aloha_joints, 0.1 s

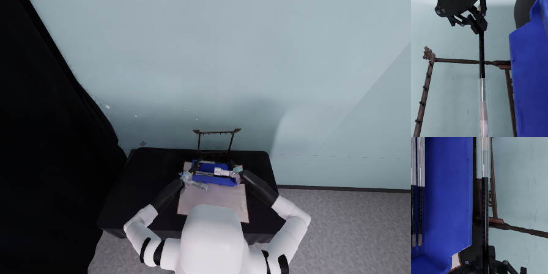R joints 66 42 -75 -98 -2 40 27, 591 -94 210, 74 29 -61, 64 -2 77, 7. L joints -30 38 47 -87 40 5 2, 599 105 205, 87 -49 -7, -8 -1 -100, 38. Camera -97 33 1262, 66 4 -75, 9 -100 2
[-0.516, 0.671, 0.817, -1.521, 0.701, 0.088, 0.043, 0.54, 1.148, 0.731, -1.305, -1.705, -0.043, 0.703, 0.469, 0.11]

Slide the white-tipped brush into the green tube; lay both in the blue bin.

[-0.474, 0.715, 0.808, -1.583, 0.692, 0.105, 0.052, 0.55, 1.148, 0.731, -1.305, -1.705, -0.043, 0.703, 0.469, 0.00]
